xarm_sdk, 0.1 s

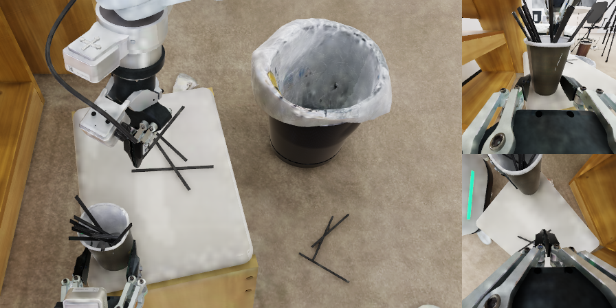R 504 1 484, -7 21 -98, 95 32 0, 3. L 434 95 455, 75 -62 -23, -64 -77 0, 56. Camera 130 149 1138, 39 -33 -86, -64 -77 0
right.set_servo_cartesian([503.5, 1.2, 483.6, -179.9, -12.6, 108.9])
right.set_gripper_position(22)
left.set_servo_cartesian([433.9, 94.7, 455.2, 179.8, -76.8, -39.7])
left.set_gripper_position(470)

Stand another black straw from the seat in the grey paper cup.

right.set_servo_cartesian([503.5, 2.1, 485.6, -180.0, -12.8, 108.8])
right.set_gripper_position(0)
left.set_servo_cartesian([433.9, 94.6, 455.1, 179.7, -76.8, -39.6])
left.set_gripper_position(428)
